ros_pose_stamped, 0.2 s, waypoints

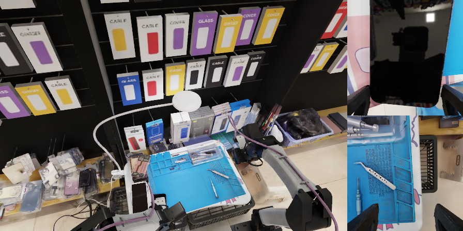R 273 -312 168, 33 1 -94, 0 -100 -1, 54. L 116 107 17, 27 2 -96, -5 -100 -3, 71. Camera -139 99 1000, 66 -14 -74, -21 -98 0
right_pose: {position: {x: 0.2734, y: -0.3122, z: 0.1682}, orientation: {x: -0.986, y: 0.001, z: -0.167, w: 0.004}}
right_gripper: {position: 0.0544}
left_pose: {position: {x: 0.1160, y: 0.1070, z: 0.0165}, orientation: {x: -0.990, y: 0.026, z: -0.137, w: 0.013}}
left_gripper: {position: 0.0708}

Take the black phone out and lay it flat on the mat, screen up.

right_pose: {position: {x: 0.2735, y: -0.3122, z: 0.1681}, orientation: {x: -0.986, y: 0.000, z: -0.168, w: 0.002}}
right_gripper: {position: 0.0542}
left_pose: {position: {x: 0.1251, y: 0.0539, z: 0.0265}, orientation: {x: -0.990, y: 0.011, z: -0.142, w: -0.005}}
left_gripper: {position: 0.0305}
